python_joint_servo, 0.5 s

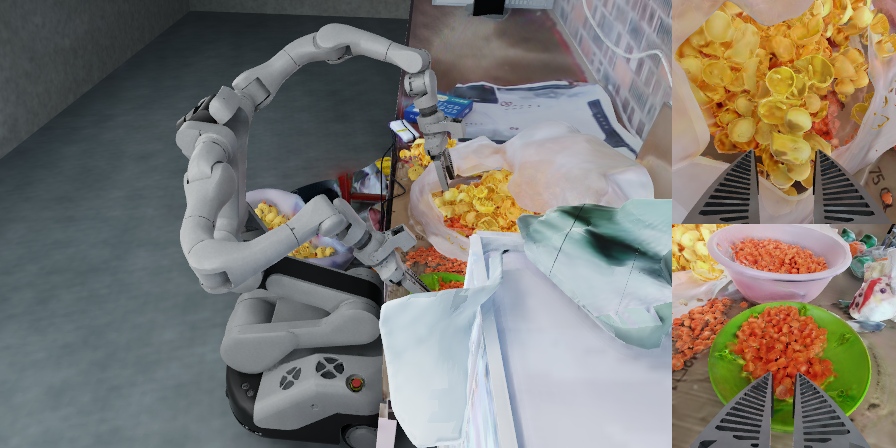R joints -67 -77 -8 -125 113 -56 -46, 582 -301 80, 70 6 -71, 19 -98 9, 25. L joints -42 29 136 -68 -140 60 12, 658 198 135, 33 -10 -94, -30 -96 0, 68. Camera 468 -1489 1102, -9 82 -56, 99 10 0
right.servo_j([-1.176, -1.337, -0.138, -2.183, 1.965, -0.975, -0.809])
right.gripper.move(0.025)
left.servo_j([-0.738, 0.513, 2.368, -1.194, -2.442, 1.052, 0.208])
left.gripper.move(0.068)

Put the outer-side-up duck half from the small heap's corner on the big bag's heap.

right.servo_j([-1.403, -1.232, 0.057, -2.222, 1.796, -0.963, -0.752])
left.servo_j([-0.936, 0.857, 2.384, -1.439, -2.218, 1.112, 0.142])
left.gripper.move(0.090)
